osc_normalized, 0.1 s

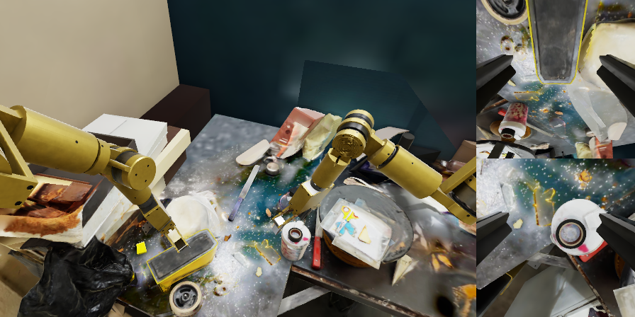R 479 -111 161, 14 20 -97, 57 -82 -9, 91. L 416 207 167, 16 -21 -97, 80 60 0, 89. Camera -28 28 879, 75 2 -66, 3 -100 0

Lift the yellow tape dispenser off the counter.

[0.010, 0.033, 0.023, 0.039, -0.013, -0.017, -1.00, 0.000, 0.000, 0.000, 0.000, 0.000, 0.000, -1.00]
